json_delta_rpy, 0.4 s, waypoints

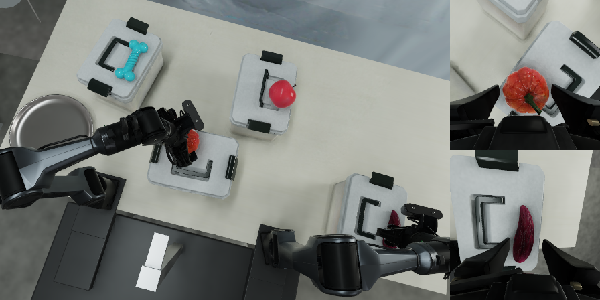R 119 -562 177, 15 -11 -98, 1 -99 11, 61. L 194 71 174, 20 -20 -96, -73 -69 0, 100. Camera 3 -49 981, 24 0 -97, 29 -95 7

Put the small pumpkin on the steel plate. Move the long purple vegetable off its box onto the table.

{"right": {"position": {"x": 3.2, "y": -0.5, "z": -22.6}, "rotation": {"roll": 1.5, "pitch": 0.1, "yaw": -1.6}, "grip": 0.23}, "left": {"position": {"x": 1.3, "y": -2.6, "z": -7.3}, "rotation": {"roll": -0.7, "pitch": -0.2, "yaw": 0.0}, "grip": 0.64}}
